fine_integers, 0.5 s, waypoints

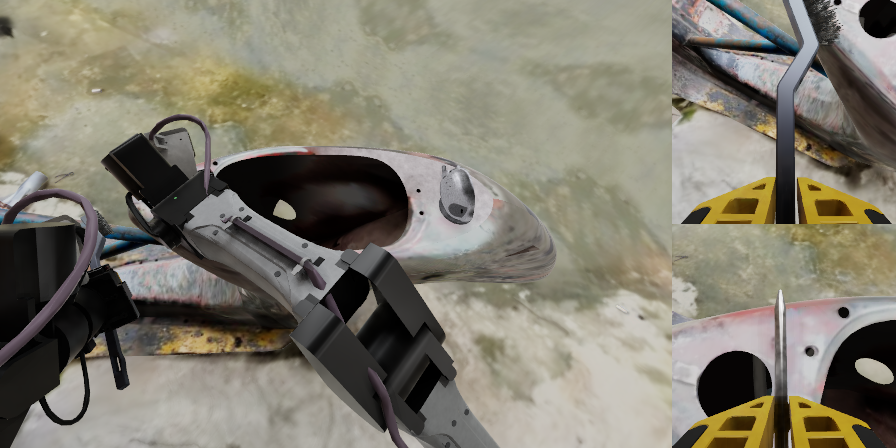R 472 190 637, 68 21 -71, 29 -96 -1, 6. L 276 261 705, 54 24 -80, 39 -92 -1, 9. Camera 108 -7 1168, 47 -7 -88, -7 -100 4
47241,19016,63650,-27663,-4006,-11478,582,27632,26057,70537,-28066,-5725,-9212,900

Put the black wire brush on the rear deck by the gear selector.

47483,19045,61237,-27972,-4262,-11066,0,27637,26057,70541,-28065,-5725,-9222,0
